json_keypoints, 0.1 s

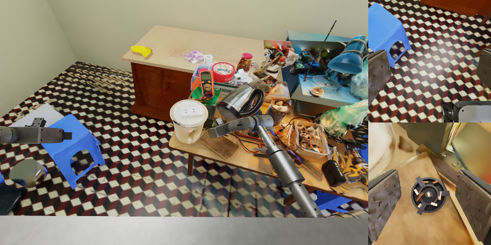R 651 -172 62, 52 23 -82, 41 -91 1, 49. L 442 443 295, 57 0 -82, 1 -100 0, 78. Base. Camera 85 0 800, 64 -1 -77, 0 -100 1
{"right": {"points": [588.6, -199.5, 160.9, 636.4, -140.2, 61.9, 665.2, -203.3, 62.3]}, "left": {"points": [372.9, 442.8, 393.9, 441.9, 393.9, 295.7, 441.1, 491.9, 295.3]}, "base": [0.0, 0.0, 0.000]}

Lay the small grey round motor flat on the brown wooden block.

{"right": {"points": [579.8, -206.6, 184.6, 629.1, -147.8, 86.3, 657.1, -209.8, 86.8]}, "left": {"points": [372.9, 443.0, 394.0, 442.0, 394.2, 295.8, 441.0, 492.2, 295.3]}, "base": [0.0, 0.0, 0.001]}
